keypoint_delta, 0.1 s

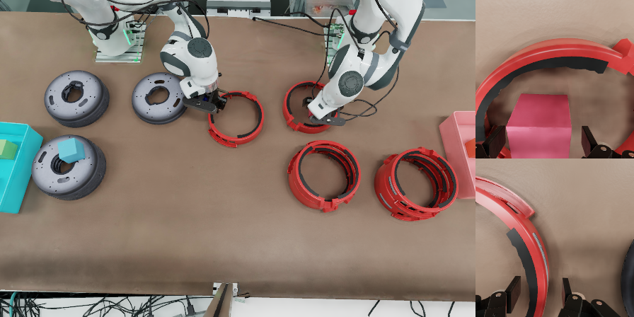R -101 1023 568, 2 100 0, -95 2 31, 51. L 328 1017 568, 2 95 31, -99 -1 10, 88. Camera 1056, 0 95 33, 100 0 0

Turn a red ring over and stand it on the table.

R502503499459502512537500487 L501497504546501495463499501
